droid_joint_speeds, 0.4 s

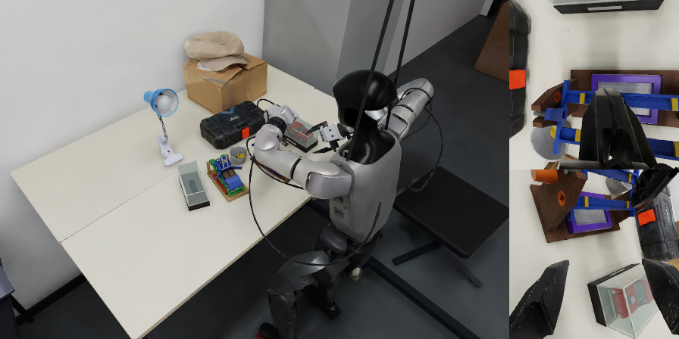R joints -26 -101 49 -51 29 17 -10, 246 -125 102, 65 48 -59, 74 -23 63, 66. L joints -95 22 -70 17 -33 60 -42, 344 -53 96, 21 -37 -91, -98 -3 -21, 0. Camera -321 718 961, 50 -50 -71, -70 -71 0

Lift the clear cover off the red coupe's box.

[0.06, 0.06, -0.02, 0.10, 0.49, -0.11, -0.33, 0.10, 0.00, 0.00, 0.00, 0.00, 0.00, 0.00, 0.00, 1.00]
